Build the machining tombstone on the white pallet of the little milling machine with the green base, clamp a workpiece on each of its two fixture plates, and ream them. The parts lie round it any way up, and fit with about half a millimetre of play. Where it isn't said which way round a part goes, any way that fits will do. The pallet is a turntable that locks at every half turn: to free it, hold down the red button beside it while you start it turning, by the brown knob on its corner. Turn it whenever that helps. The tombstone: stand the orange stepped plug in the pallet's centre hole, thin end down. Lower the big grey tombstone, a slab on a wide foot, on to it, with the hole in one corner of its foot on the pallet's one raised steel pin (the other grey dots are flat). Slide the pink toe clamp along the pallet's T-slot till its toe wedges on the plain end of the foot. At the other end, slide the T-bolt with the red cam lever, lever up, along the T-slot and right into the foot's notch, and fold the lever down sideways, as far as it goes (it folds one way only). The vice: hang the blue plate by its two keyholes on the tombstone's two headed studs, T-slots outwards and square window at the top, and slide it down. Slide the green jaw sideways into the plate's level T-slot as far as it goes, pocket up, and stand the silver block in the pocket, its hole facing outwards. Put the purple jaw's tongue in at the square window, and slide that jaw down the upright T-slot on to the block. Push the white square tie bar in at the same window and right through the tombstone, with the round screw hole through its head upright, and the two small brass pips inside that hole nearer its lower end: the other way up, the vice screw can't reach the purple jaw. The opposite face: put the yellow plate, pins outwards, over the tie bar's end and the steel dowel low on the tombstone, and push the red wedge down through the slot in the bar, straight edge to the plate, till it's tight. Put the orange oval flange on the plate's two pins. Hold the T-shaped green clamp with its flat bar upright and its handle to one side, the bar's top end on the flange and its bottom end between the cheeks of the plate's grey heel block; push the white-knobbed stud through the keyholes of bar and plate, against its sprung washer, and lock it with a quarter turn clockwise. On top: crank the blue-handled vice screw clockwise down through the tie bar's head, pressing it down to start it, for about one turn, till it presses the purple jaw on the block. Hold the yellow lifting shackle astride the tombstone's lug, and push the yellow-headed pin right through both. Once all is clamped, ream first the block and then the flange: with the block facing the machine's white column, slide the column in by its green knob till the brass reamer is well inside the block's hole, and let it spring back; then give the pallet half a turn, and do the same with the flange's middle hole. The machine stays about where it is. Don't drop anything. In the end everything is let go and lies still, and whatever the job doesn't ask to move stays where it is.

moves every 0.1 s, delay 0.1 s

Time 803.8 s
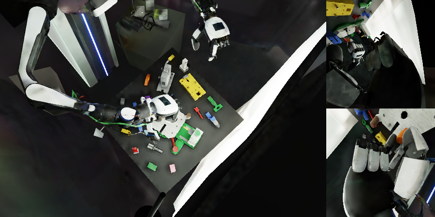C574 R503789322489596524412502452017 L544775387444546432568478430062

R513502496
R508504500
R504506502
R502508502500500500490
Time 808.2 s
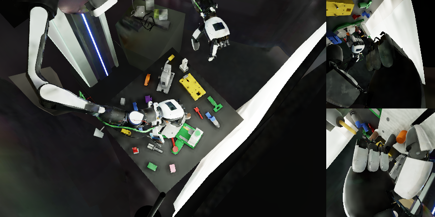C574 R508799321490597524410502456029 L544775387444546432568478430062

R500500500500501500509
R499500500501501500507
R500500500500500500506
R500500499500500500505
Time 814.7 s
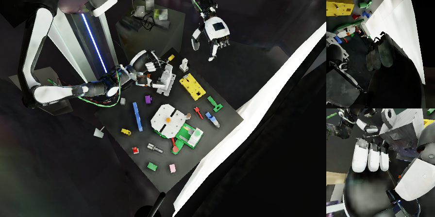C574 R504776362581549469464501407063 L544775387444546431568478430062

R502484473498504497490
R503485471498505497490
R503485467500505498490
R503482461500506497490
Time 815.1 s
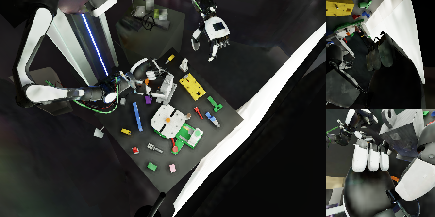C574 R505772350579550464458501409063 L544775387444546431568478430062

R503484470498505497490
R502486471498505497490
R503486467500506498490
R503484462500506498490
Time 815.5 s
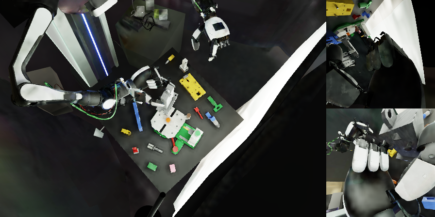C574 R505769339576549458452501412063 L544775387444546431568478430062

R503486471499505497490
R502491474499505498490
R502497477500504500490
R503498478500503500490
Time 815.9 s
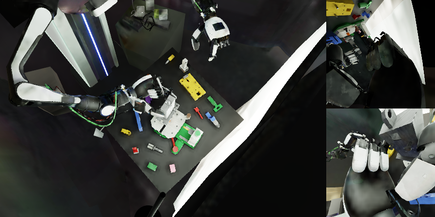C574 R506768329573550453446500416063 L544775387444546431568478430062

R503497479499503499490
R502496486
R502499495500501499490
R501502499
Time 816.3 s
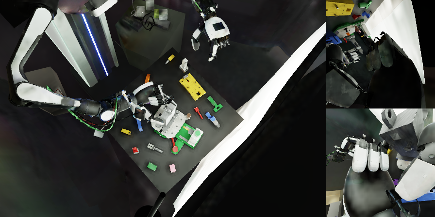C574 R506769322570550450442499418063 L544775387444546431568478430062

R501505501
R501505501
R501504501
R501504501
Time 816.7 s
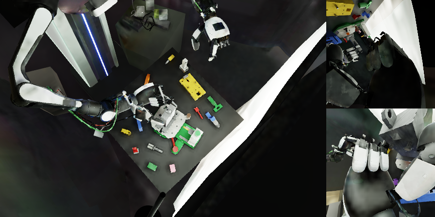C574 R506772322570551450442499418063 L544775387444546431568478430062

R501503500
hold
hold
R500498501
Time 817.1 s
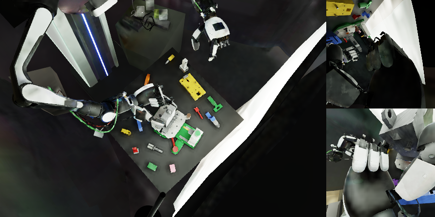C574 R506773322570550450443499418063 L544775387444546431568478430062

hold
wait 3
R501496502
R502494504501499499490
R502495503
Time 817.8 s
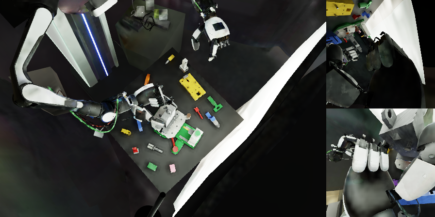C574 R506773322571550450443500418063 L544775387444546431568478430062

R501496502
R501497501
R501498500
R501498500
R501498500
R500498500
hold
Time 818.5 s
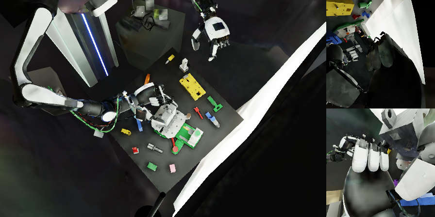C574 R507772323571550451443501418063 L544775387444546431568478430062

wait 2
R500501500
R500502500499499499490
R499504501
R498506502
R499508501
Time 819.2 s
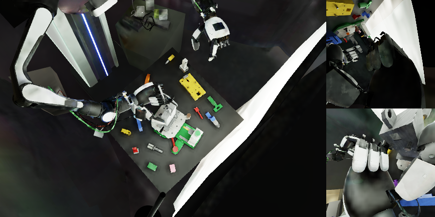C574 R507772323573548451444501417063 L544775387444546431568478430062

R501507501
R501508500
R500509500
R499510499
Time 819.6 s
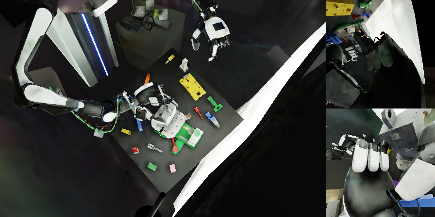C574 R507773323573548451444501417063 L544775387444546431568478430062

R498510500
R498510501
R499512501
R500514501
